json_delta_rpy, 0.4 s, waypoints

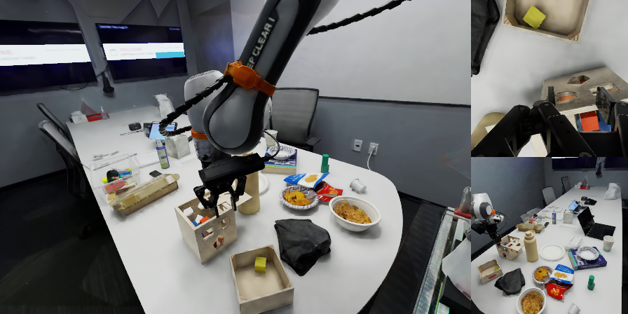R 475 233 184, -2 -2 -100, 28 96 -3, 48. Camera 108 469 542, 71 -56 -42, -65 -76 -9

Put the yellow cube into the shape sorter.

{"arm": {"position": {"x": -78.2, "y": -24.5, "z": -5.5}, "rotation": {"roll": 0.8, "pitch": -0.1, "yaw": -15.1}, "grip": 0.54}}
